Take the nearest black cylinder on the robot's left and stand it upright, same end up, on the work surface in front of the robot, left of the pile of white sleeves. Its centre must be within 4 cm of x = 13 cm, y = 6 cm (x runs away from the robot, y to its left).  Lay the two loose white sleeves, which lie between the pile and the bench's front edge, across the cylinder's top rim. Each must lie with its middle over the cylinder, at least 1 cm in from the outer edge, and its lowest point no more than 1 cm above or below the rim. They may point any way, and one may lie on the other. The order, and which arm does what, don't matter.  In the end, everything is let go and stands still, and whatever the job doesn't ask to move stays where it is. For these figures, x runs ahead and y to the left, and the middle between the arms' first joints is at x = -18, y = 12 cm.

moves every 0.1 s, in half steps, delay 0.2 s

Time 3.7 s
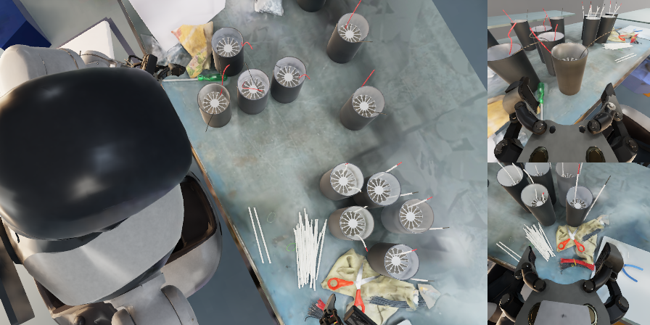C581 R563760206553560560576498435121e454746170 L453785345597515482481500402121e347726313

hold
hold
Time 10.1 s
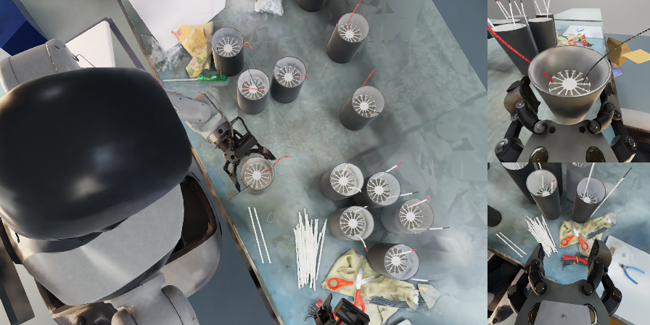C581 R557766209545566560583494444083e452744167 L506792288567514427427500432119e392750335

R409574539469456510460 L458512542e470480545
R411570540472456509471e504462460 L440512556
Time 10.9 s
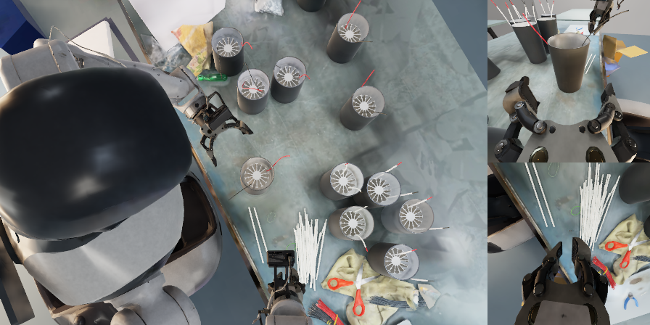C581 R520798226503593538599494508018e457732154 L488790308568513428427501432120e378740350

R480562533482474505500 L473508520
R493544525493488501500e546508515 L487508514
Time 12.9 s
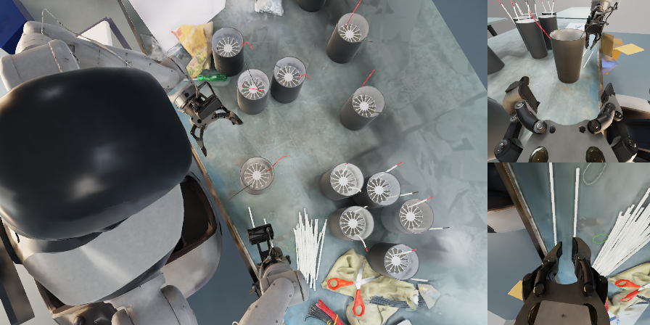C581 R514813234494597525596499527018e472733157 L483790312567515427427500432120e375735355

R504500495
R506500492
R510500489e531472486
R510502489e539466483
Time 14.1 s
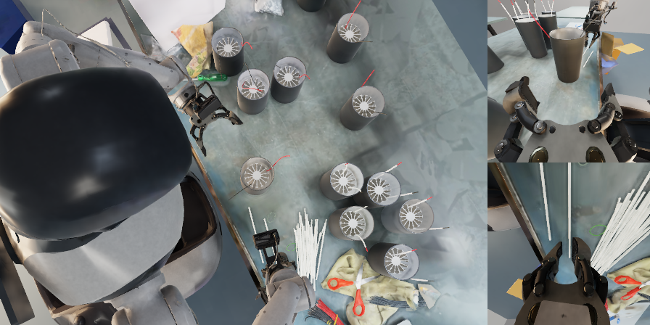C581 R518814230494597525597500526018e481724153 L482790312567515427427500432120e375735355

R509500491e524472491
R506504492
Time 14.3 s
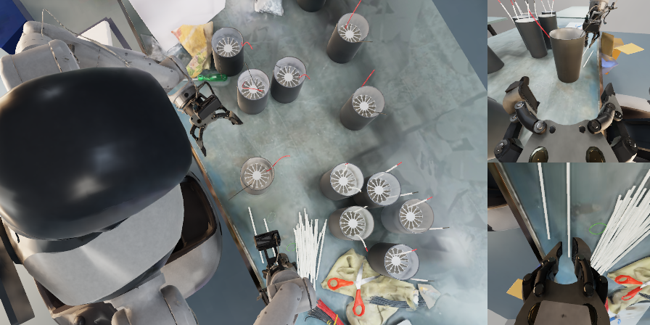C581 R518814229494597525597500525018e482723152 L482790312567515427427500432120e375735355

R504508497
R500512500
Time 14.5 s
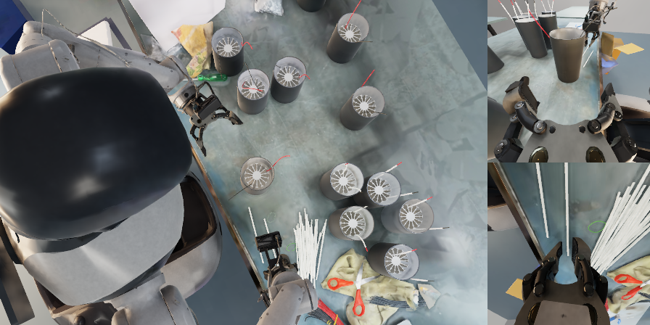C581 R519814228494597524597500526018e484721152 L482790312567515427427500432120e375735355

R497510501
R496510503e511492501
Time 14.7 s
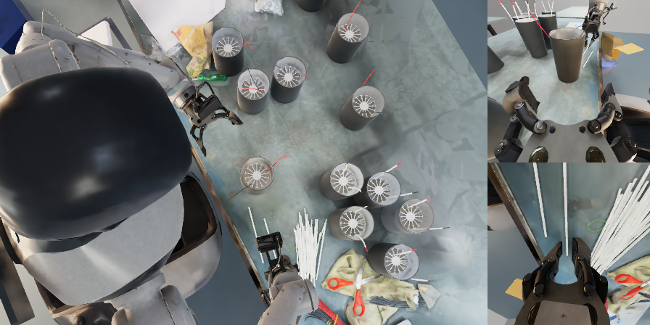C581 R520815228494597524597499526018e484722152 L482790312567515427427500432120e375735355

R500500500
R500500500
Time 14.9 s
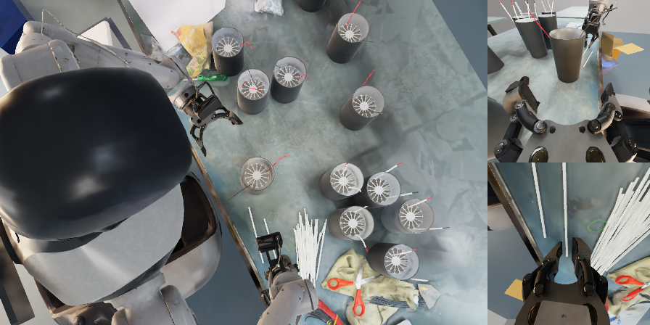C581 R520815229494597525597499526018e484721152 L482790312567515427427500432120e375735355

hold
hold
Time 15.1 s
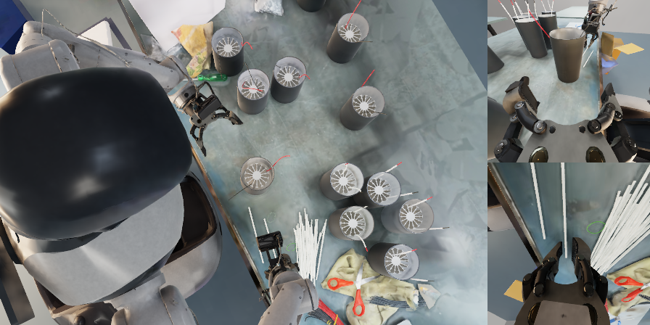C581 R520815229494597525597500526018e485721152 L482790312567515427427500432120e375735355

R497502501503500499494
R497502501503500499494
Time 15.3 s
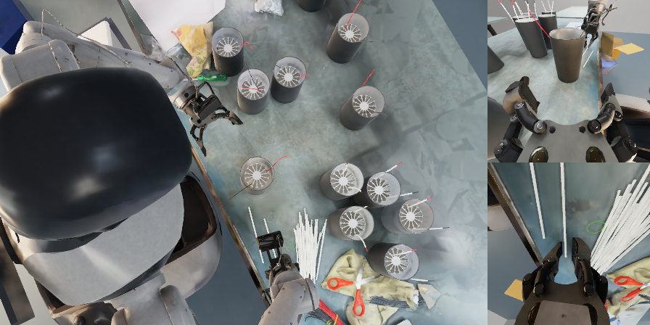C581 R520815229494597525597499526018e485721153 L482790312567515427427500432120e375735355

R497502496500500500484
R499502497498500499487
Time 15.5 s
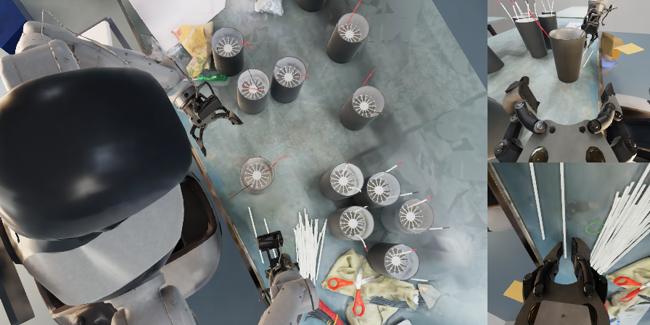C581 R520816229494596526597499526013e485721152 L482790312567515427427500432120e375735355

hold
hold
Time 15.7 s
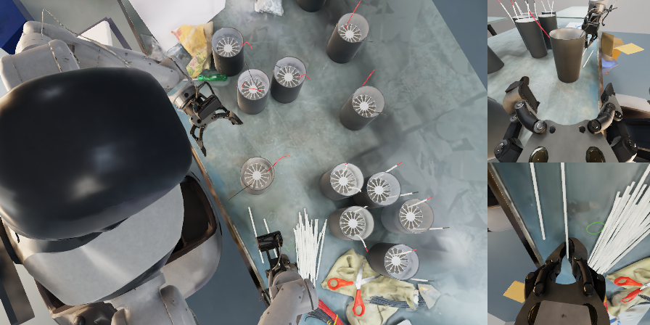C581 R520816229494597526597499526003e485721152 L482790312567515427427500432120e375735355

hold
hold
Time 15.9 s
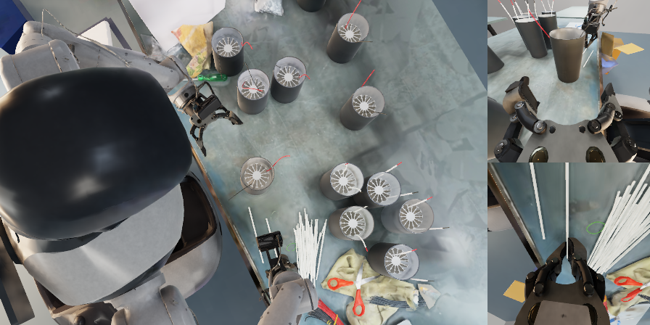C581 R520816229495597525597499526002e485721152 L482790312567515427427500432120e375735355

R498472499
R498442499
R506452501
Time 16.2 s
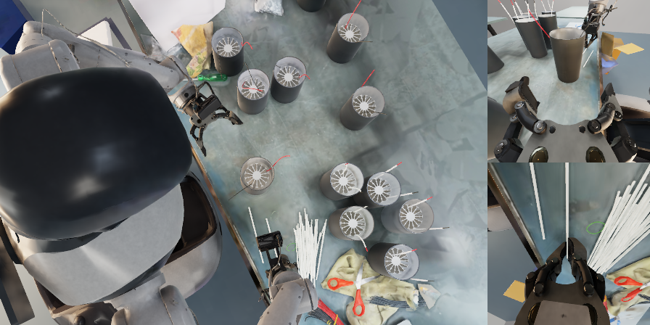C581 R519814229494597525597500526002e486719152 L482790312567515427427500432120e375735355

R507482499
hold
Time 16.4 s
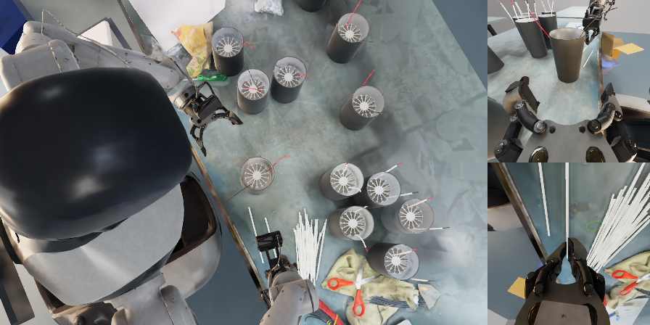C581 R519810229494597525597499526002e486717151 L482790312567515427427500432120e375735355

hold
hold
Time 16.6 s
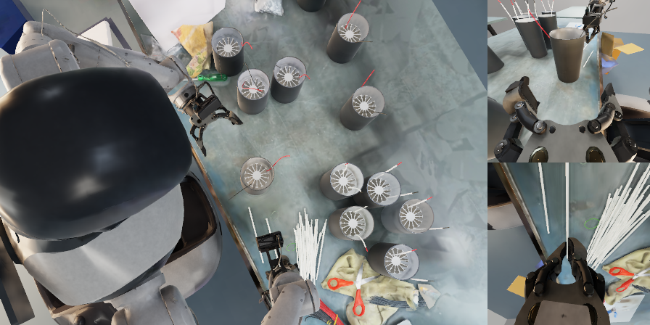C581 R520809229495597525597499526002e487715150 L482790312567515427427500432120e375735355

R499468506
R497440512502498501498
R500408520500494500498
R499390522498494499498
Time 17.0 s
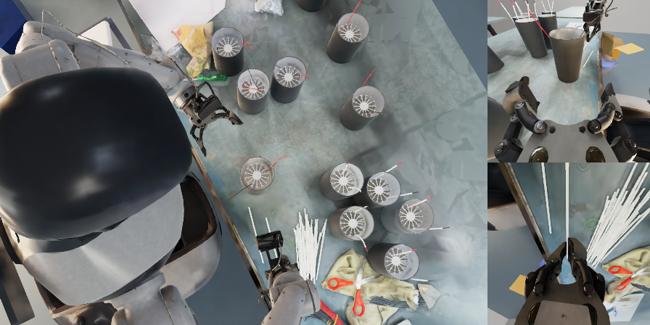C581 R519803230493596526597500526002e488712149 L482790312567515427427500432120e375735355

R503378530500492496498
R502378529500492496498
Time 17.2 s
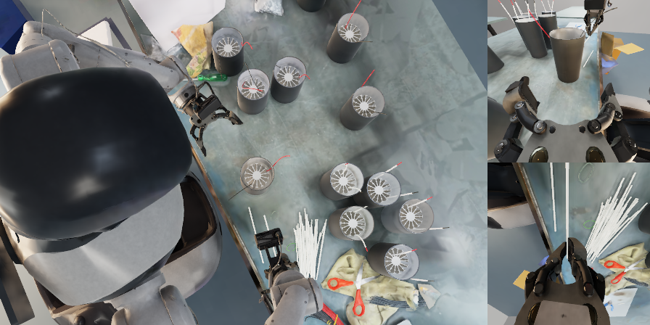C581 R518792232491596525596502528002e490708149 L482790312567515427427500432120e375735355

R497400547503492495498
R495422562503492495498
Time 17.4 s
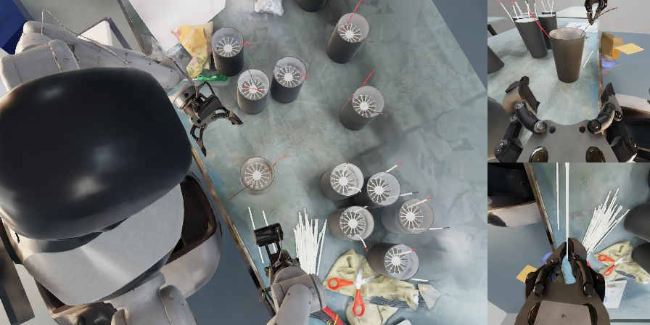C581 R517783234491597524596502530002e492705148 L482790312567515427427500432120e375735355

R478450598504494500498
R471470621507494499498
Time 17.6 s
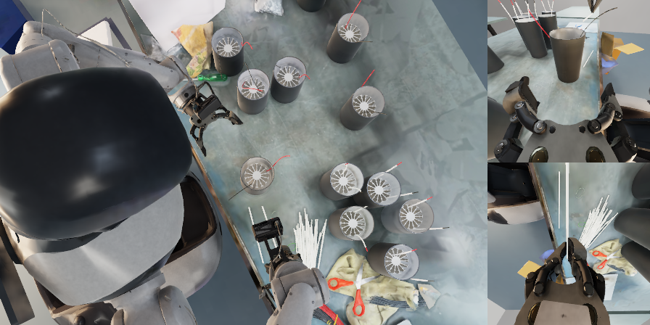C581 R516772239491597522595501532002e495709152 L482790312567515427427500432120e375735355

R463484635508490502498e585536597
R471494623503490499498e589506602
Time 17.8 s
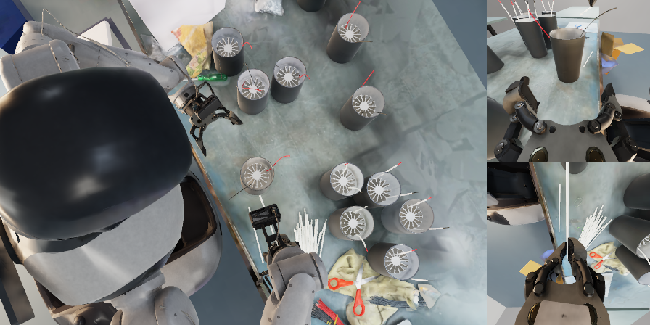C581 R513770251491597523594501533002e500717160 L482790312567515427427500432120e375735355

R479504605502494496498
R479512592
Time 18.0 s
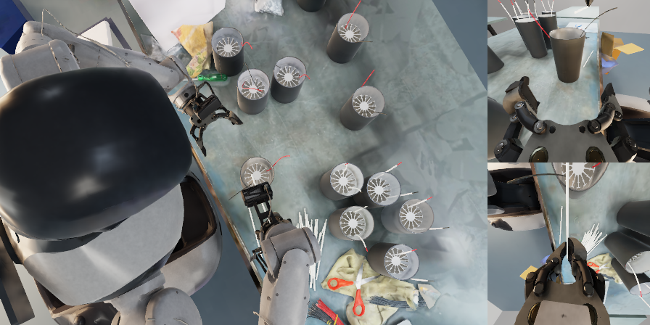C581 R510770260490597524594501535002e505720167 L482790312567515427427500432120e375735355

R480526566
R486534544
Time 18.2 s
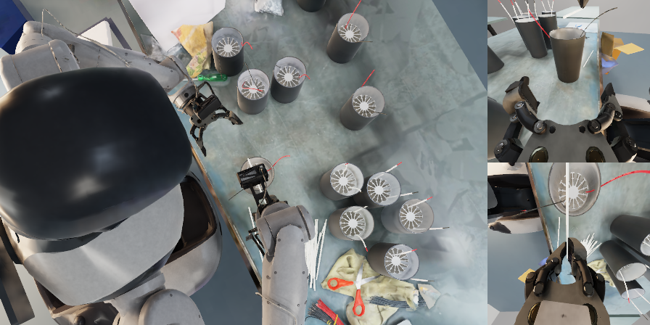C581 R508771271491597524593500536002e511722177 L482790312567515427427500432120e375735355

R492530521e517486515
R494522508e521472503
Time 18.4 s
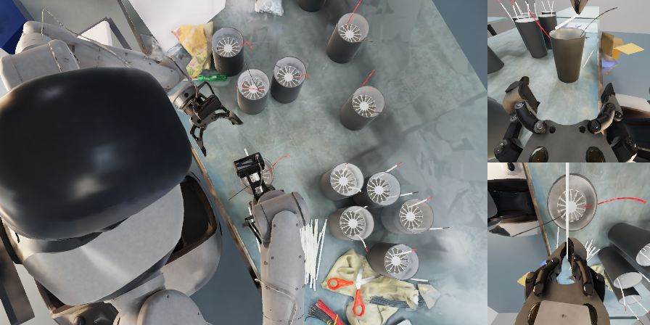C581 R507773275491597524593499537002e513724181 L482790312567515427427500432120e375735355

R508510497
R505502498
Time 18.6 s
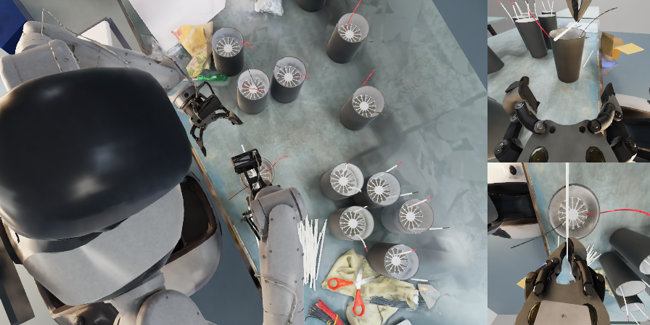C581 R505776277490596525593500537002e514722183 L482790312567515427427500432120e375735355

hold
hold
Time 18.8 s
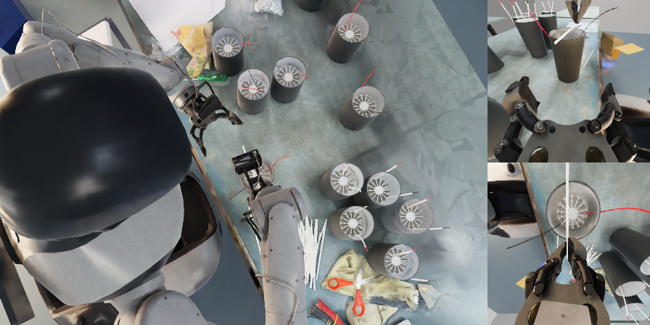C581 R505777277490597524593500537002e515721183 L482790312567515427427500432120e375735355

hold
R502506501
R500510500
R500508500500500500514
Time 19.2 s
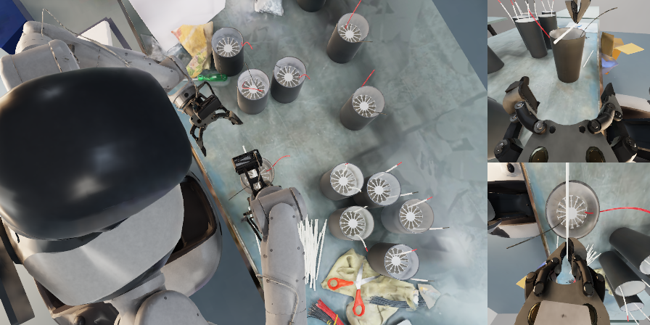C581 R506777277491597524593500537002e515721183 L482790312567515427427500432120e375735355

R498504499500500500511e509486500
R500502500500500500508e509484500
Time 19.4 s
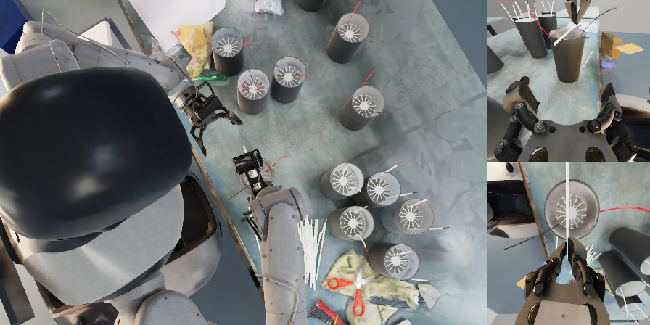C581 R506778277491597524593500537005e515721183 L482790312567515427427500432120e375735355

hold
hold
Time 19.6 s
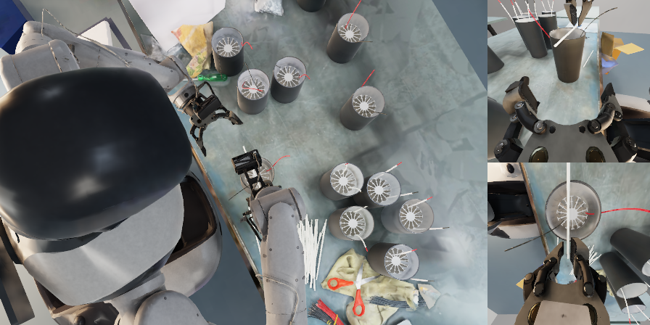C581 R505778277491597524593500537012e515720183 L482790312567515427427500432120e375735355

hold
R500480500
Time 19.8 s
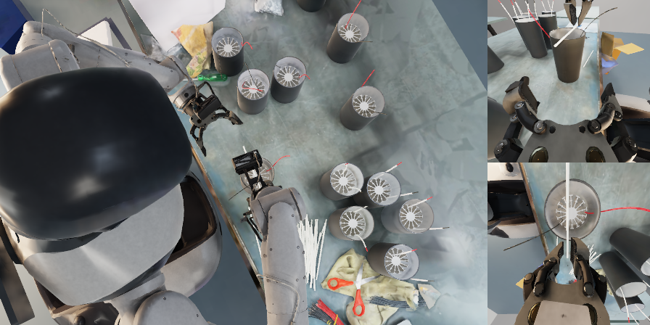C581 R506778277491597524593499537013e516720183 L482790312567515427427500432120e375735355

R500460500
R504450486501500498505
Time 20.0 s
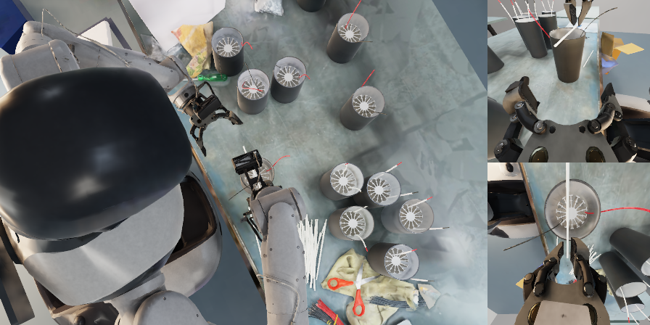C581 R505777277490597524593501537013e516719183 L482790312567515427427500432120e375735355

R505452467501500498505e510446465
R506466430503502499500e489430420
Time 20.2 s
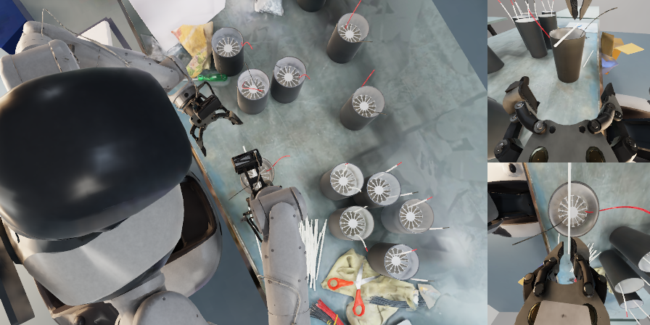C581 R505773276490597524593501537014e517717182 L482790312567515427427500432120e375735355

R511478401504504497500
R508492380504508500500
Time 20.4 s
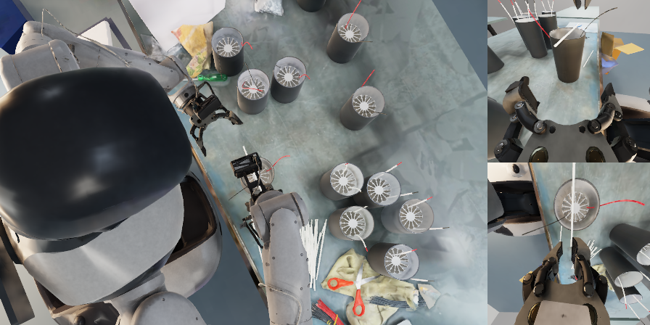C581 R505768270490596525593500537017e516711174 L482790312567515427427500432120e375735355

R505498376504508502500
R507518386500510500500
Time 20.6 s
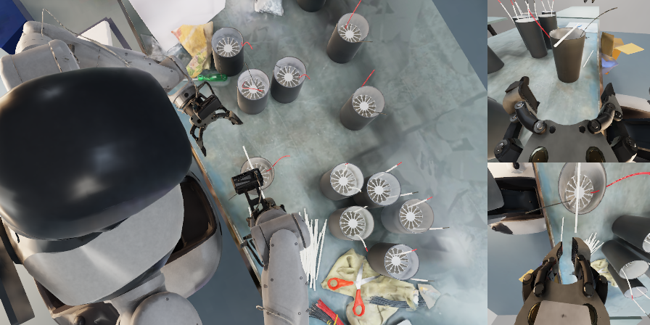C581 R506767262490596527593499536017e512705166 L482790312567515427427500432120e375735355

R505532405500508500500
R498562430500506504500
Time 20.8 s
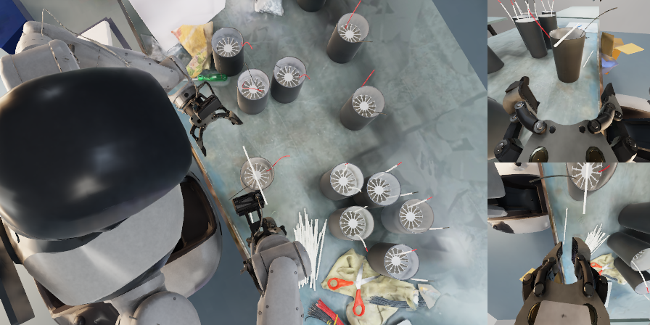C581 R507768249491595530594498533017e501696153 L482790312567515427427500432120e375735355

R496584452500508504500
R494610475502508505500
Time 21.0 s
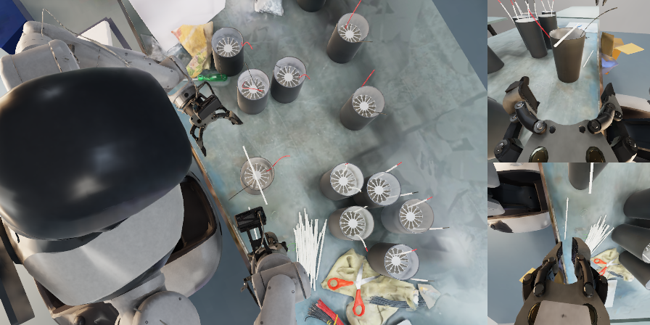C581 R507773242492594532595498531017e496692148 L482790312567515427427500432120e375735355

R491624491505508504500
R487618500504506506500
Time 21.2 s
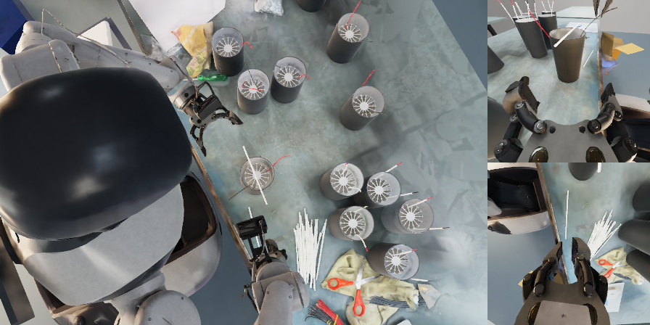C581 R508783239492594533596498528017e495693148 L482790312567515427427500432120e375735355

R485606499503504508500
R490586502
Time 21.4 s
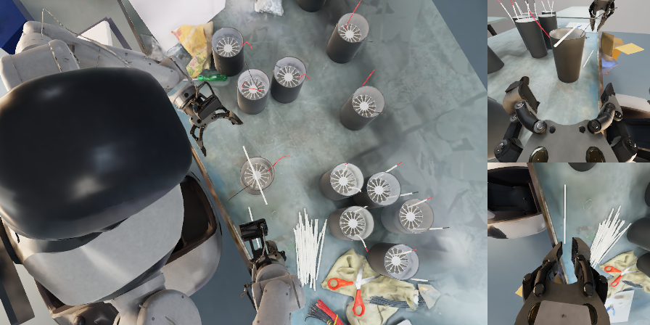C581 R508792240492593535597498526017e497696149 L482790312567515427427500432120e375735355

R491572500
R494550504e499538511
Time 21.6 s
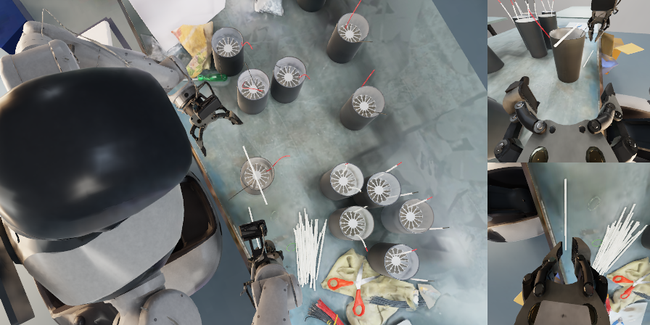C581 R507802240491593536597499525017e499700151 L482790312567515427427500432120e375735355

R494536504e495530506
R495520502
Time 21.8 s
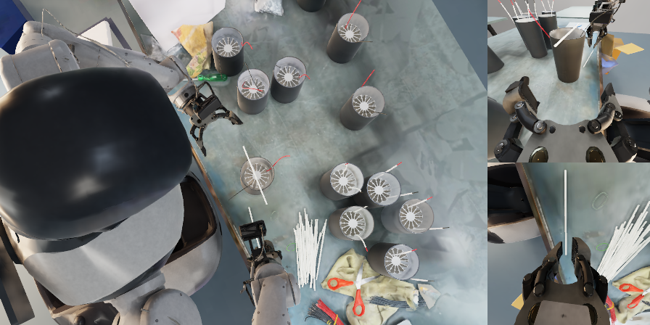C581 R507808240491593536597500525017e499704153 L482790312567515427427500432120e375735355

R495508502
hold
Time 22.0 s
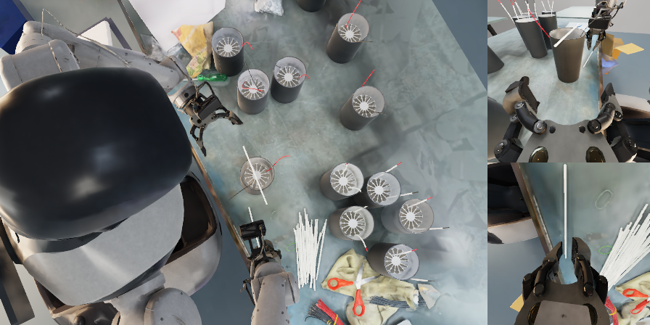C581 R506812240490593536597501524017e499706154 L482790312567515427427500432120e375735355

hold
hold
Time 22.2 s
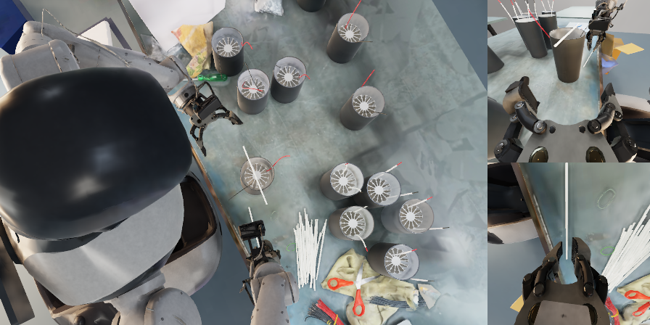C581 R506812240490593536597501525017e499707154 L482790312567515427427500432120e375735355

R498504504501502498500
R498508504
R495512502502502501500
R496510500
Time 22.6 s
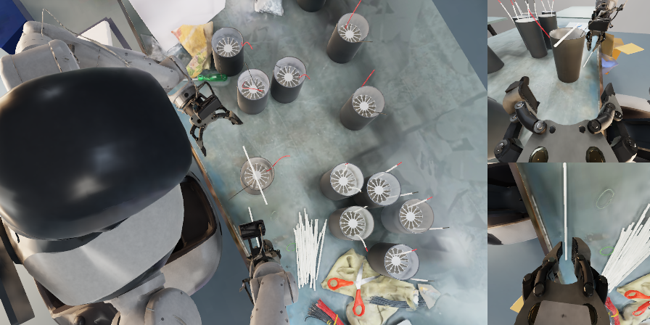C581 R507812240492593536597500524017e499707154 L482790312567515427427500432120e375735355

R496510498
R497510501
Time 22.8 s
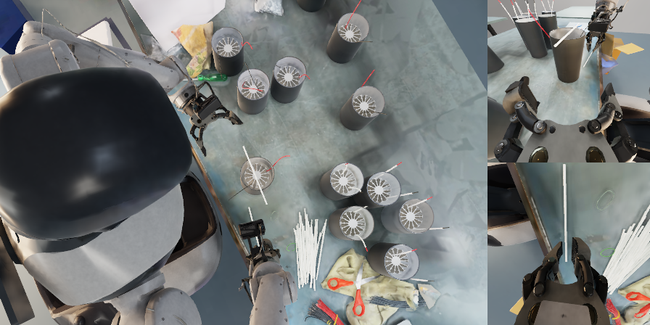C581 R506813240492593537597500523017e499708154 L482790312567515427427500432120e375735355

R497512501
R497512501
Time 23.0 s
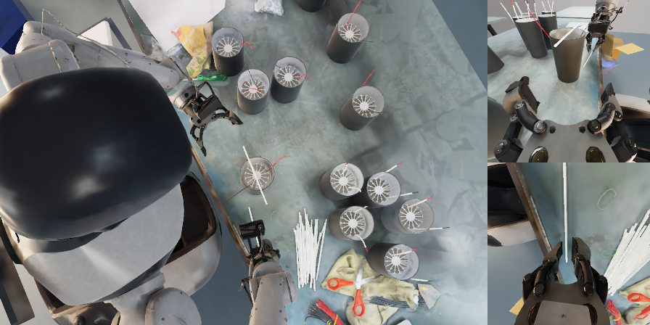C581 R506814240492593537597500523017e499708154 L482790312567515427427500432120e375735355

R498512499
R500500500
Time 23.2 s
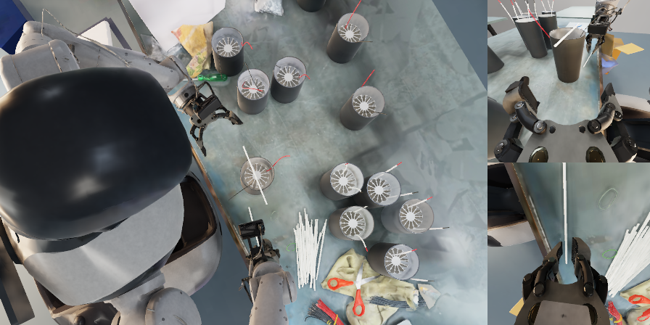C581 R506815240492593537597500523017e499709155 L482790312567515427427500432120e375735355

R500500500
hold
